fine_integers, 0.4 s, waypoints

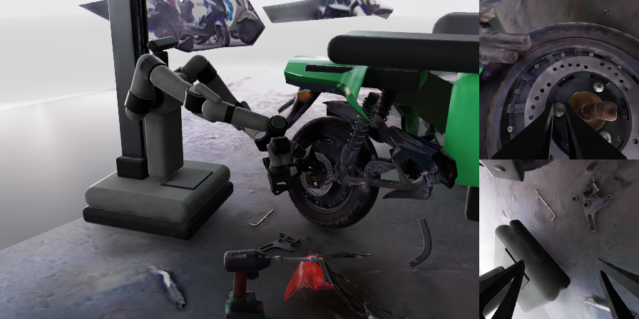R 498 -143 301, -29 53 -80, 47 -65 -60, 90. L 610 100 274, 72 27 -64, -69 28 -67, 15. Camera 927 -1647 956, -33 88 -34, 94 35 0
49828,-14310,30100,-23884,-7378,1611,8974,60966,10004,27437,-14742,17526,-3664,1476

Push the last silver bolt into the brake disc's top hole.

49745,-14373,30071,-23907,-7403,1471,9000,61207,10475,27341,-14737,17573,-3629,1059
